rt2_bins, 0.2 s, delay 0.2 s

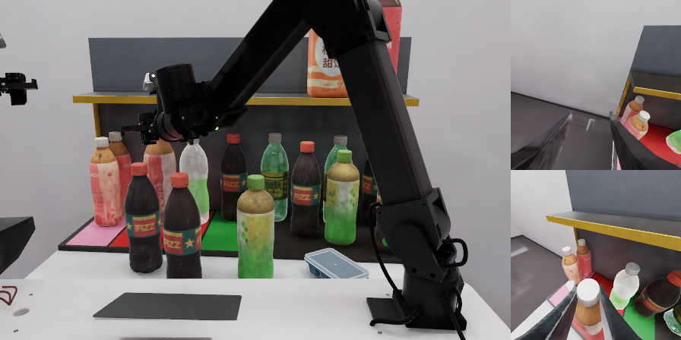R 367 121 253, 83 50 -24, 51 -86 -1, 29. L 349 421 328, 96 21 -21, 21 -98 1, 54. Camera -465 -119 404, 96 5 -27, 5 -100 0

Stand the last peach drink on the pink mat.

0 129 168 127 128 128 128 219 129 128 130 129 128 128 94
